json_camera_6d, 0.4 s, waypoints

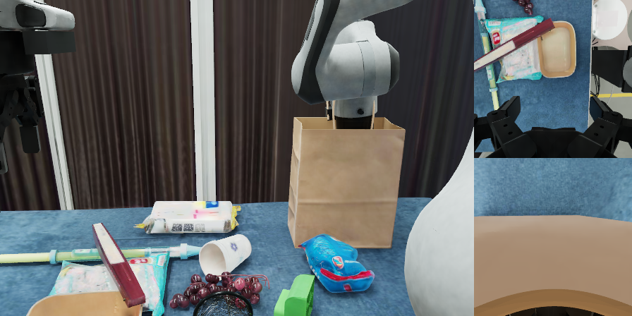R 258 53 884, 11 94 32, 99 -10 -4, 63. L -287 -1 529, 1 96 28, 4 28 -96, 85. Camera 462, 0 -95 -32
{"right": {"position": [0.258, 0.053, 0.884], "rotation": [0.006, -0.328, 0.945, 0.994, -0.105, -0.042], "gripper": 0.063}, "left": {"position": [-0.287, -0.001, 0.529], "rotation": [0.999, -0.019, 0.033, 0.037, 0.283, -0.958], "gripper": 0.085}}

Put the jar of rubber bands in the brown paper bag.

{"right": {"position": [0.257, 0.066, 0.889], "rotation": [0.003, -0.332, 0.943, 0.994, -0.106, -0.040], "gripper": 0.028}, "left": {"position": [-0.287, -0.001, 0.529], "rotation": [0.999, -0.019, 0.033, 0.037, 0.283, -0.958], "gripper": 0.085}}
